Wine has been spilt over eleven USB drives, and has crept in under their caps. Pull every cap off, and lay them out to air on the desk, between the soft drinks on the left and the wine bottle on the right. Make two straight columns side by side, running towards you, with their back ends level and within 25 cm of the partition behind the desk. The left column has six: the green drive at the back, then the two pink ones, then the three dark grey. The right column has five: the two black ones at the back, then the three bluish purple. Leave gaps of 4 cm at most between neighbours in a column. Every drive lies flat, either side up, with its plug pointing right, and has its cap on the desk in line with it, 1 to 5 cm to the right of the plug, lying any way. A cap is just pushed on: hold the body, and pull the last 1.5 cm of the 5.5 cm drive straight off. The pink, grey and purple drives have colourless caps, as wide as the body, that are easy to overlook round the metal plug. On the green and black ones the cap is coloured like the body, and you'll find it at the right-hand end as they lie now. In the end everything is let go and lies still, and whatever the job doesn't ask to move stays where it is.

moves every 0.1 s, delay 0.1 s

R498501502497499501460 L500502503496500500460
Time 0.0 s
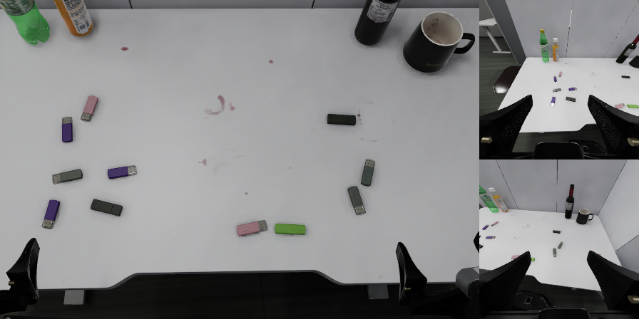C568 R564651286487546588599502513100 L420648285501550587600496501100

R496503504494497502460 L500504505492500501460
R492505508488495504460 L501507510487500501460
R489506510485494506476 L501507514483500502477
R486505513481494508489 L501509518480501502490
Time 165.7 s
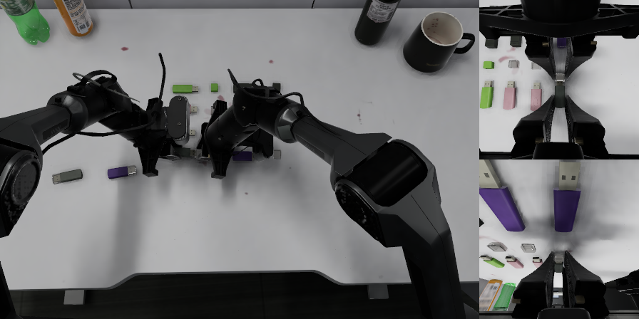C568 R485712341457590502499502400016 L473708341542591502502501400018

R514500499 L496503498
R511500498 L496503497
R509502498 L497505497
R508503498 L497507497
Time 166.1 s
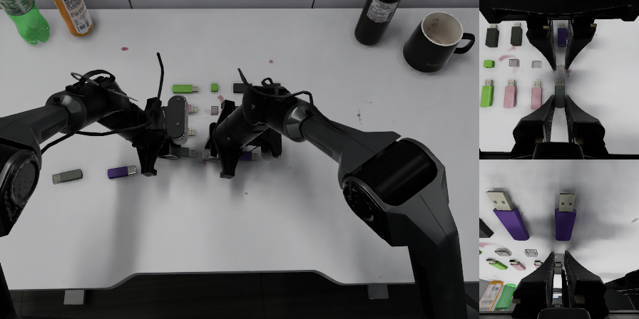C568 R488712341457590501499501400016 L473709341542591502502502400018

R507501498 L498504497
R506499498 L498501497
R505500498 L498500498
R504500498 L499500498
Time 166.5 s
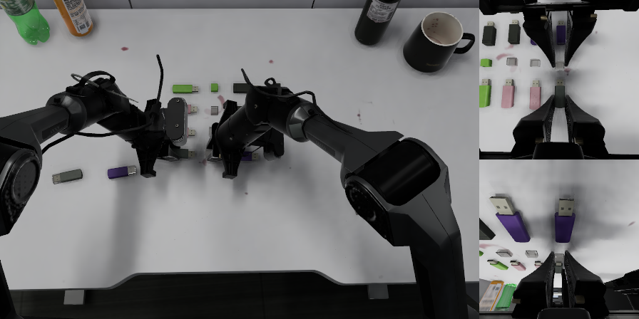C568 R489712341457590501499501400016 L472710341542591502501502400018

R504500498 L499500498
R504499498 L499500498
R504500498 L499500498
R503500498 L499500498
R503500498 L499500498
R503500498
R503500498
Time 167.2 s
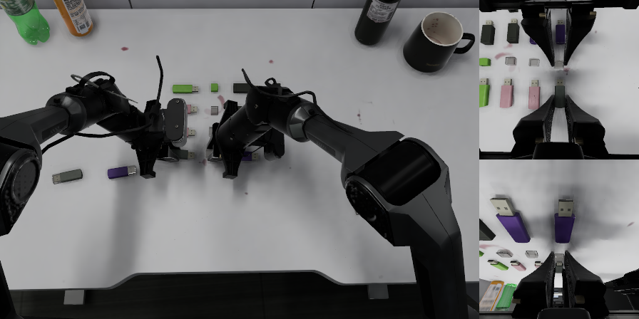C568 R489712341457590501499501400016 L472710341542591502502501400018

R503500498
R503500498
R503500498
R503500498
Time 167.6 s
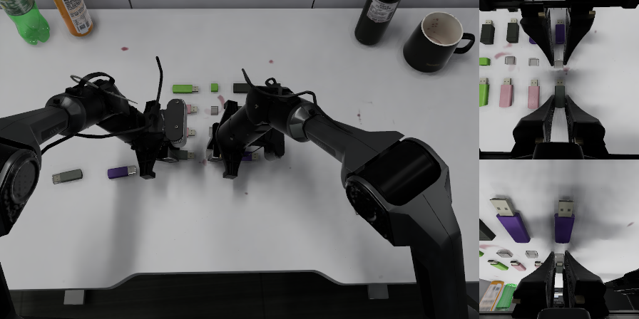C568 R489712341457590501499501400016 L472710340541591502502501400018

R502500499
hold
hold
hold
R501499500500501499521 L500499501500500500519
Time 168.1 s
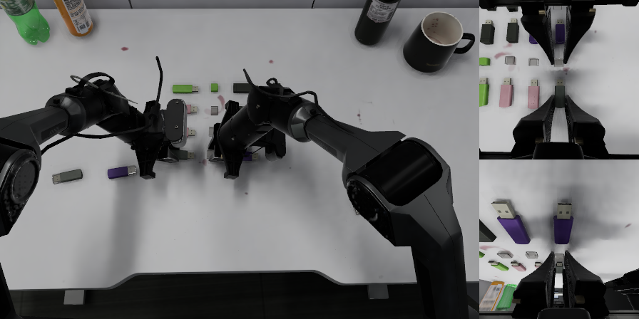C568 R490712341457590501499501400016 L472710340541591502502501400018

R501500500500501499521 L500499501500500500519
R500500500500500500515 L500499501500500500511
hold
hold
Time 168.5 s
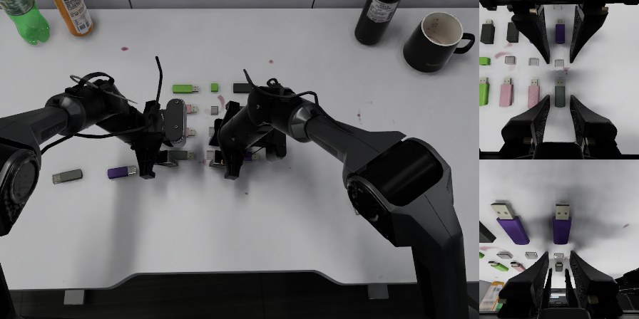C568 R490712341458591501499501400036 L472710340541591502502501400036

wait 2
R502487501500500500506 L498487500
R504474501500500500506 L496475500
R505468489 L486471498499499503506
R504465477 L478474496498498506506
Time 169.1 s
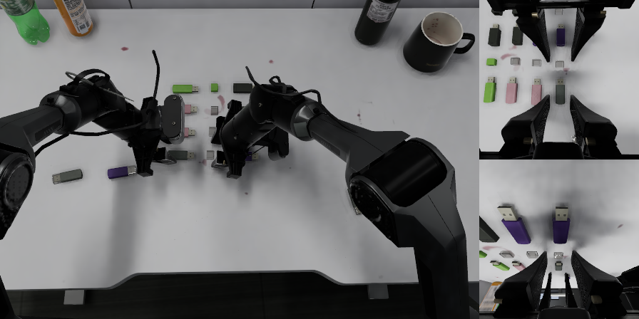C568 R492709340458591500499500400041 L471705341541591502503501400037

R502473469 L467484492497496511500
R500483466 L460492490497495515500
R497489474 L466498490497496513500
R495491487 L464503487496496514500
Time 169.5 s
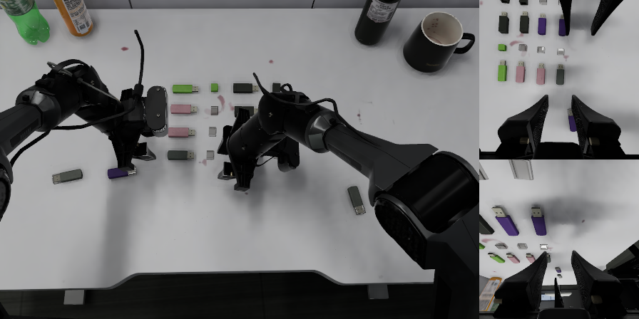C568 R495703331459591499499498400042 L461699340531595503507501400041

R493491497502501502500 L461504486496495515500
R493491501502501502500 L462504486496495515500
R493492501502501502500 L460503486496495516500
R493492501502501502500 L457503486496494517500
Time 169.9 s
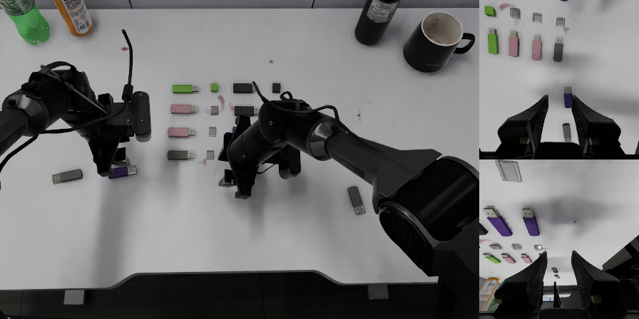C568 R495703329460592499499499400042 L449700337515599502513500401041

R493492501502501502500 L461503487497495516500
R493492501502500502500 L462504487497495516500
R493492500 L464504488498495515500
R493492500 L467504488498495514500
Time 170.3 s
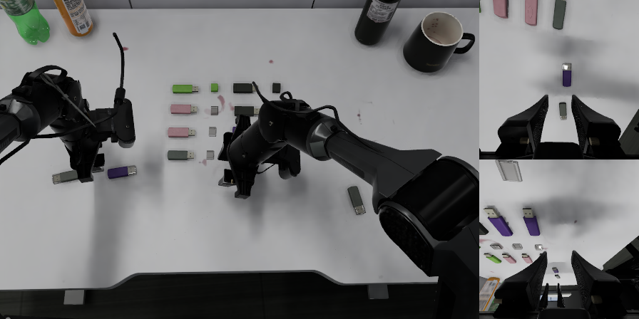C568 R495703329460592499499499400042 L437701334498600501519501402041

R493492500 L477503491498497510500
R493492500 L482505492498498508500
R494492501 L484507493498499507500
R495493501 L484508493498499507500
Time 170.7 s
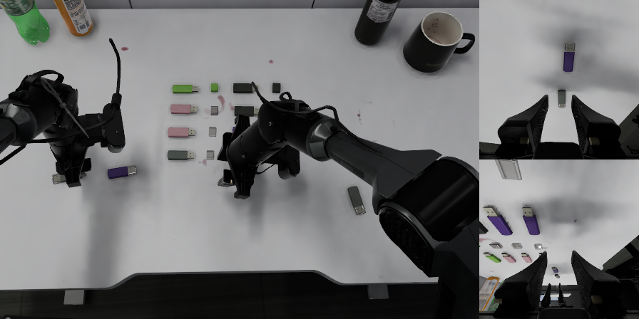C568 R495702329459591500499499400042 L429702332487599500523502403041

R496494501 L486508494499499506500
R496495502 L491510495499499503500
R497496501 L495512497
R497496502 L498514498
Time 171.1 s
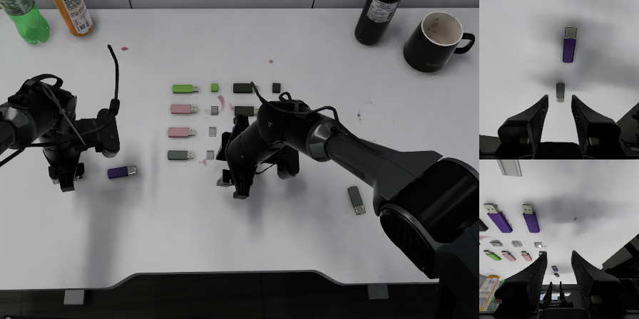C568 R494702329459591500499500400042 L425703331482598498525503403041

R497496502 L499515498
R497496502 L499514497
R497496502 L499511498
R497496501 L499508498
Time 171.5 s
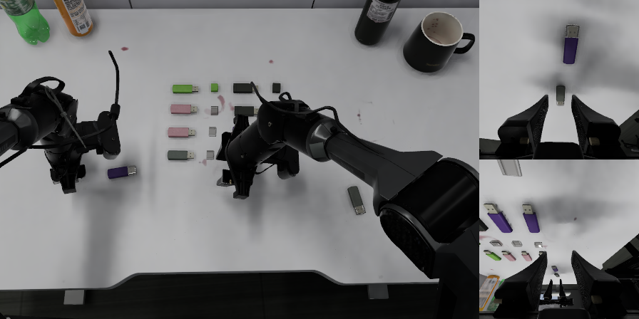C568 R494702329459591500499500400042 L425705331482598498526503403041

R497496501 L499507498
R497496501 L499506498
R497497501 L499506497
R498498502 L499506497
R498498502 L499506498
R498497502 L499506498
R498497502 L499506498
R498498502 L499506498
R498498501 L499506498
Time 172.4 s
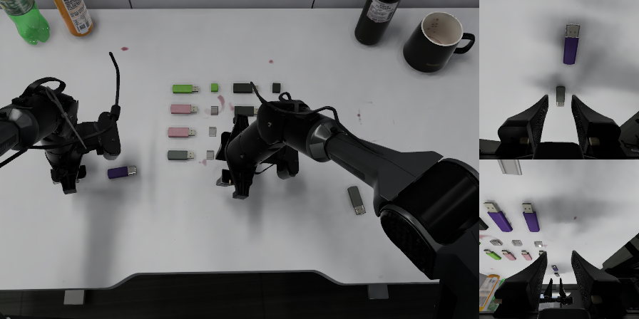C568 R494701329459591500499500400042 L425706331482598498526503403041

R498497502 L499505498
R498498502 L499503498
R498498502
R498497502
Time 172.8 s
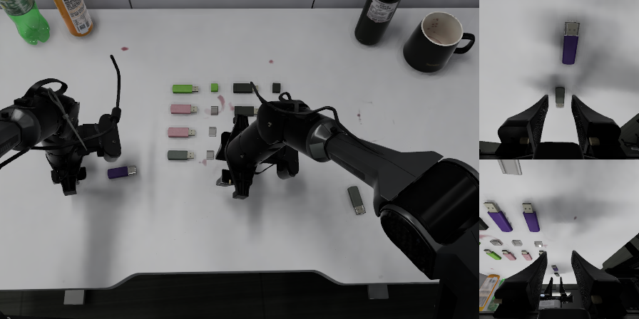C568 R494701329459591500499500400042 L425707330482598498525502403041

R498497502
R498498501 L500506499
R498498502 L500510500
R498498501 L500510500500501500500
R498497501 L500509500
R498498502 L500508500
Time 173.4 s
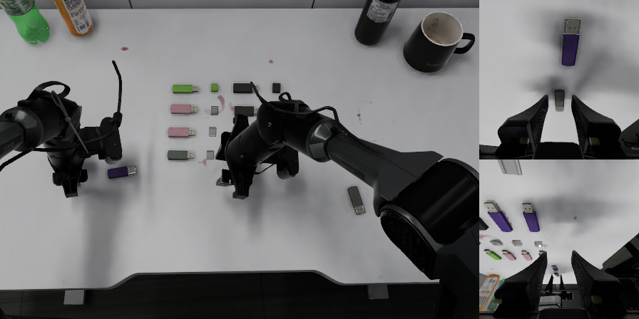C568 R494701329459591500499500400042 L425710330482598498524502403041

R498498502 L500508500
R498497501 L500507500
R498498501 L500505500500500500491
R498498501 L500503500500500500491
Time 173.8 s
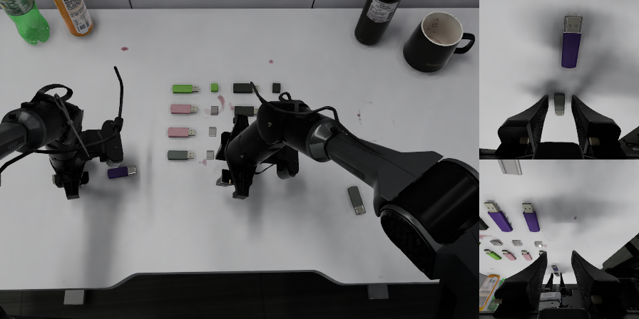C568 R494701329459591500499500400042 L425712330482598498524502403039

R498498501 L500502499499500500487
R498498502 L501500499499500500491
R498497502 L501500499499500500481
R498498501 L501500499499500500484
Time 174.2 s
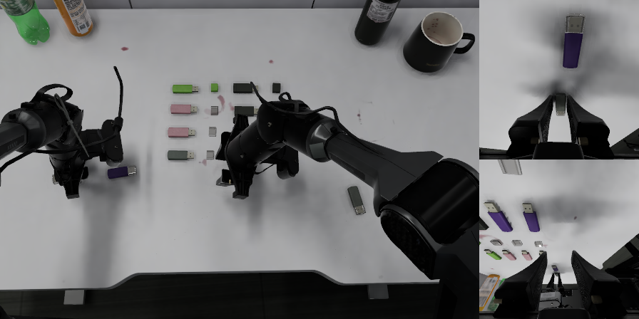C568 R494701329459591500499500400042 L425712331482598499524503403022

R498498501 L501500500499500500491
R498498501 L501500500499500500491
R498498501 L501500500499500500491
R498498501
R498498501
R499498501
R499498501
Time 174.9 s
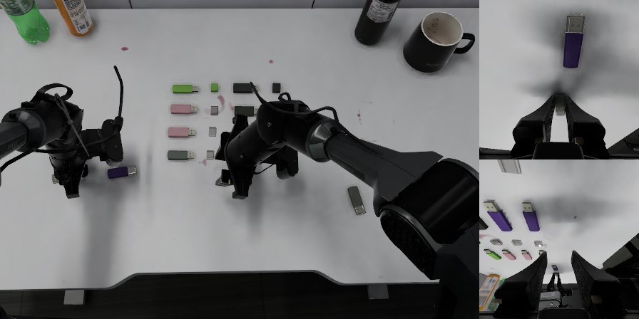C568 R494701329459591500499500400042 L425712331482598498524503403018

R499498501
R499499501
hold
R499499501
R499499501
R500499501
R500499501
L500488500
L500475499
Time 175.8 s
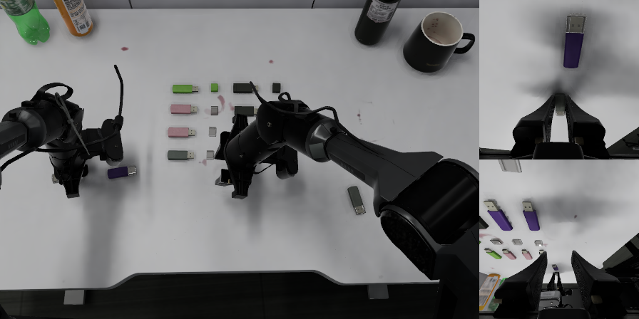C568 R494701329458591501499500400042 L425712331482598497524502403018

L502468500501497500490
L504466503503494500490
L507475503505488499490
L510483502506483499490
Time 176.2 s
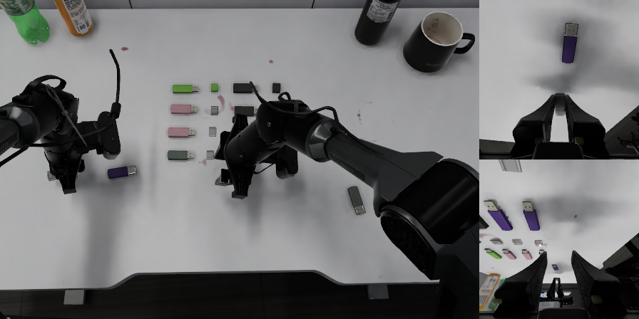C568 R493701329458591501499500400042 L425705330482598496528501404018

L512490502506479498490
L513492502506477498490
L514493502506475498490
L515493503507475498490
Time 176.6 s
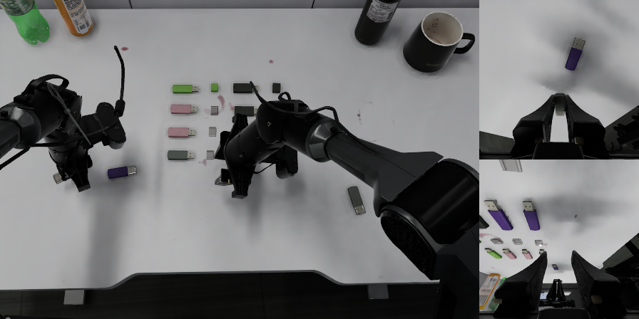C568 R493701329458591501499500400042 L428703330484599496549504413018

L515493503507475497490
L515493503507475497490
L515493504507475497490
L515493504506475497490
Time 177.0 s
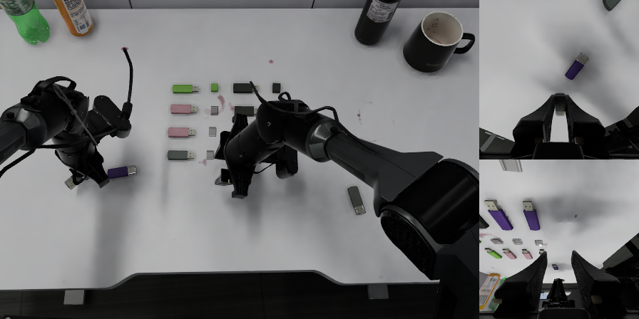C568 R493701329458591501499500400042 L432703330487599495571506430018

L515494504506475497490
L516493504506475497490
L516493505506475497490
L516493505506475497490
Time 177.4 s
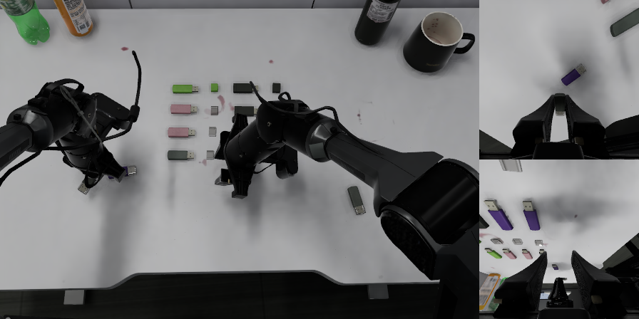C568 R493701329458591501499500400042 L436703329490599494588506453018

L516493506506474497490
L516493506506474497490
L516493507506475496490
L516493507506475496490
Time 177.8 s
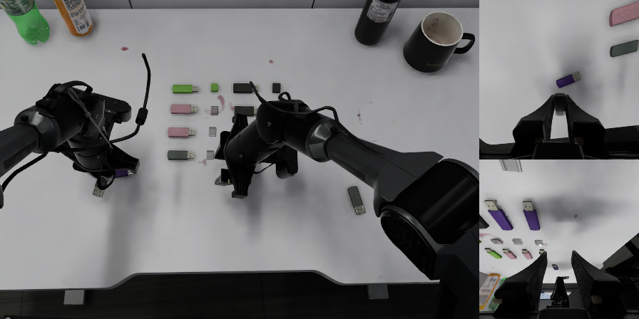C568 R493701329458591501499500400042 L439702328493600494598506480018

L516493507505475496490
L516493507505475496490
L517494507505475496490
L517494507505474497490
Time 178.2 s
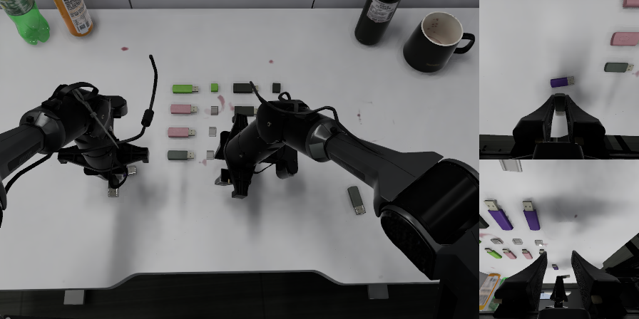C568 R493701329458591501499500400042 L443702327497600494600504508018

L516494507504474497490
L516495507504474496490
L516495506503475496490
L516496506503475496490
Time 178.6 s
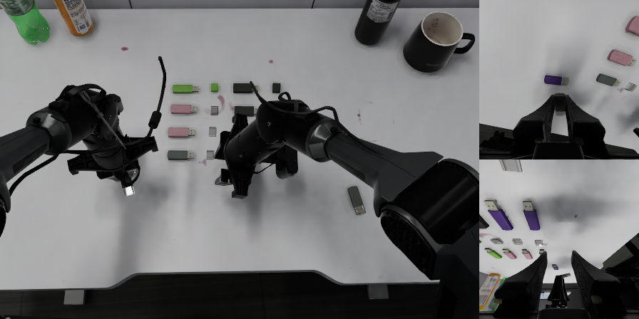C568 R493701329458591501499500400042 L447702327501600494593501536018

L516496506502475496490
L516497505502475496490
L516497505502475497490
L516497505501474497490
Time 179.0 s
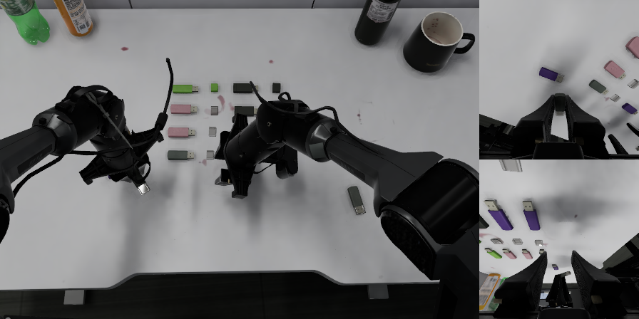C568 R493701329458591501499500400042 L451701326505600495580499560018

L516496506501474496490
L516496506501475496490
L516497505501475496490
L516497505500475496490
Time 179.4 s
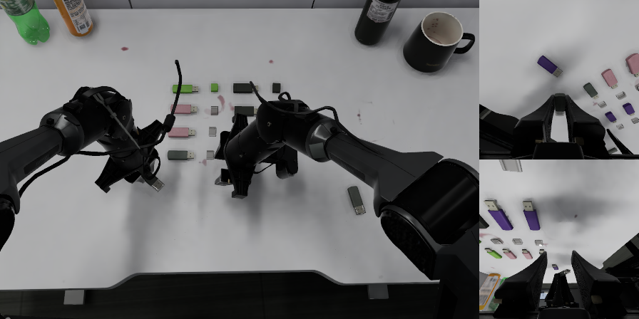C568 R493701329458591501499500400042 L456701325509599495560499580018

L516497505500475496490
L516496505500475497490
L516496505500475497490
L516496505499474496490
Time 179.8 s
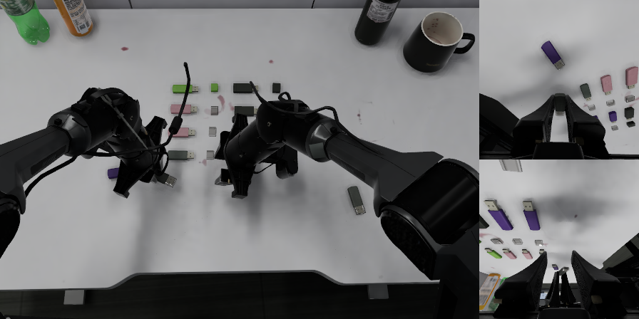C568 R493701329458591501499500400042 L460701325513599495536500593018

L515498505499475496490
L515500505499476496490
L513506505500481497490
L511511505500485498490
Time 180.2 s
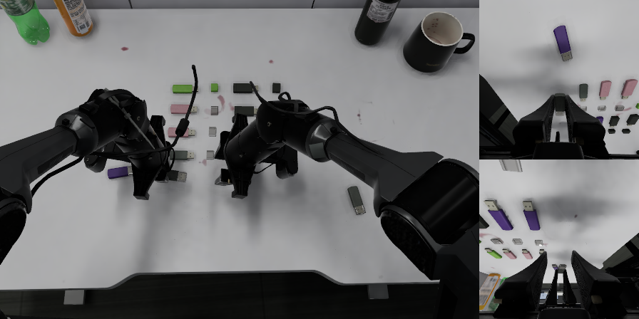C568 R493701329458591501499500400042 L465702324517599495510503599018

R489509500 L507515505501491498490
R480515500 L504515504502495499490
R476520500 L502514502502498499490
R478522499 L500512501
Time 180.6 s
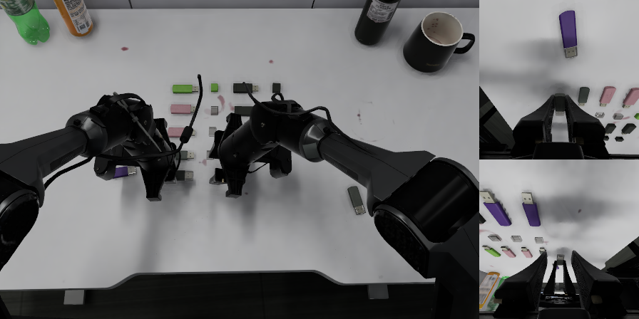C568 R490702329458591502500501400042 L467707325518598496500504600018

R483520499 L500509500
R490514500 L500505501
R492512500 L500502501
R492511500
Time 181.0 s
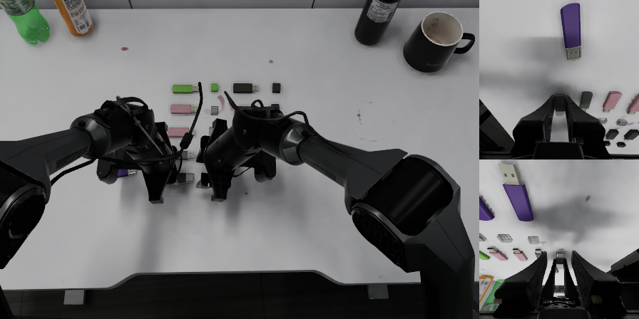C568 R485707329458591501500501400042 L467710325519598496498504600018

R491511499
R492511499
R492511499
R493512499
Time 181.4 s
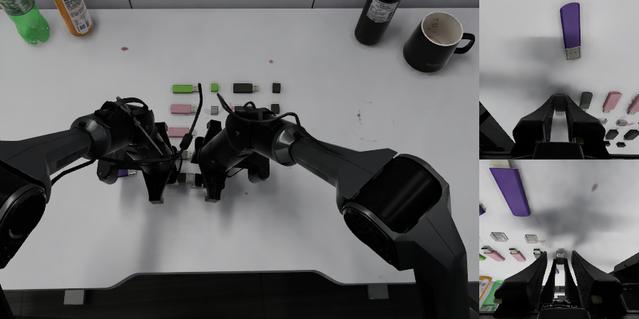C568 R482708329458591501499501400042 L467710325519598497498503600018

R493511499
R496510499
R498508499
R500507499
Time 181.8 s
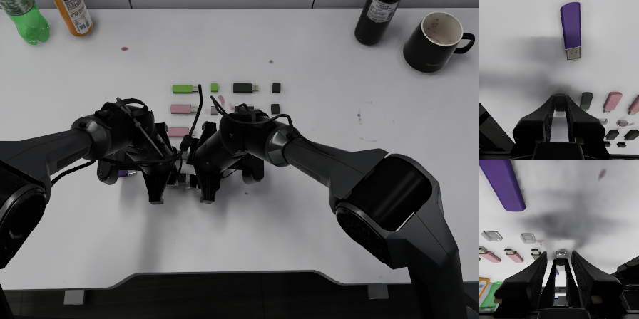C568 R480710329458591501499501400042 L467711325519598497498503600018

R500506499
R500506499
R500506499
R500506499
R500507499
R501506499
R501504499
R501502500
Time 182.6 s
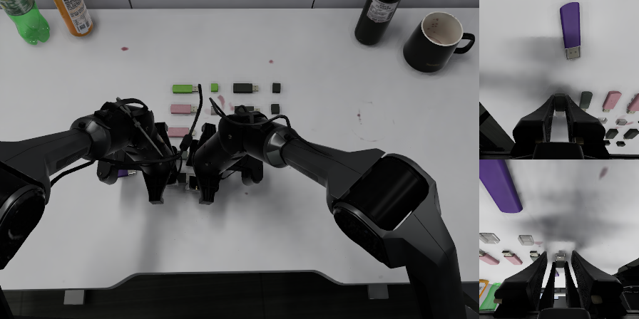C568 R480711329458591501499500400042 L467710325519598497498503600018

R501502500
R501502499
R501502499
R501502500
R501502500
R501502499
R501502499
R501502499
R501503499
R502503498500500500488
R503503497500500500488
R503503497500500500473
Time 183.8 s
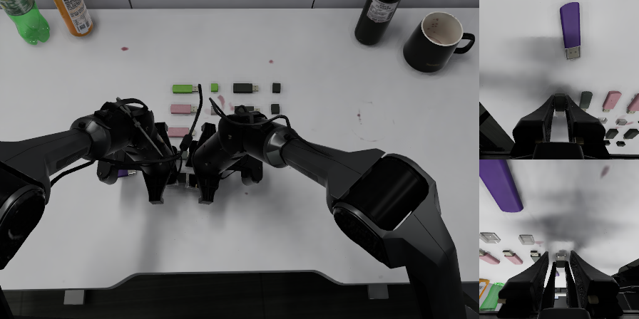C568 R479711329458591502498501400034 L467710325519598497498503600018

R503503496499500500479
R502502498500500500490
R503501498500500500493
R502501498500500500493
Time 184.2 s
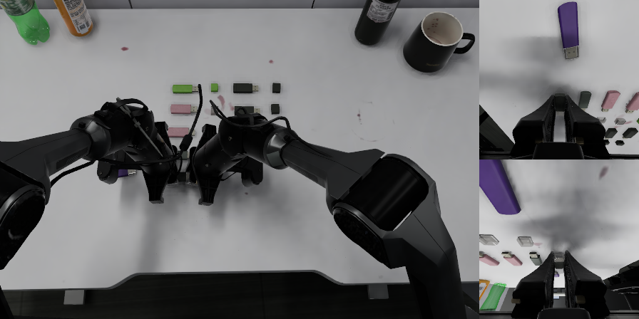C568 R480711329458591502498501400017 L467710325519598498499502600018

R503501498500500500493
R505501498
R508501498
R511501498
R513501497
R515501497
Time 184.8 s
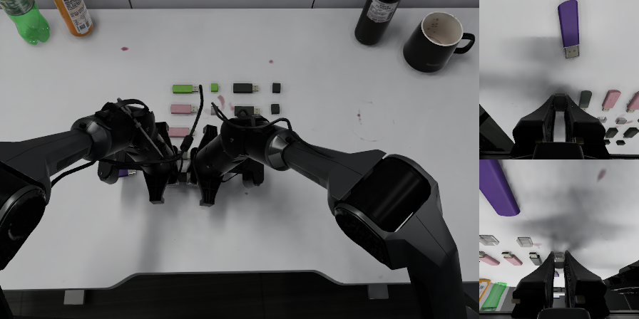C568 R480711329457590503498502400017 L468710325519598498499502600018

R518501498
R521502499 L498501501
R523503500 L497502501
R521504501 L496503501
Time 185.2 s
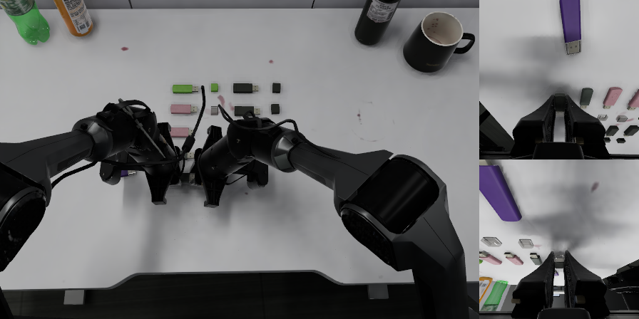C568 R482711328456590503497502400017 L469710325520598498499502600018

R521504501498499497490 L494505502
R522504501499499497490 L493507502
R520504500499499497490 L494508501
R519506499499499497490 L494510500
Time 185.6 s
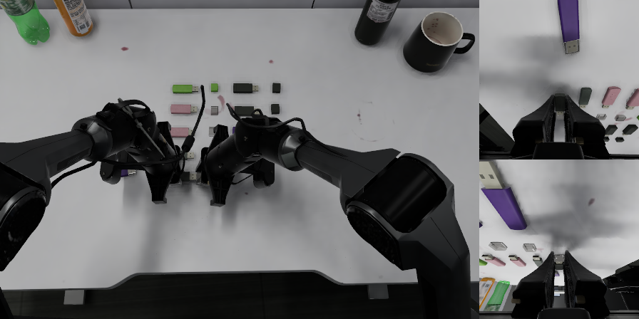C568 R485711329456590503497502400017 L468710325520598499499501600018

R514505498 L497511498
R510502497 L498508499
R509500498 L499504499
R508501497 L500503500
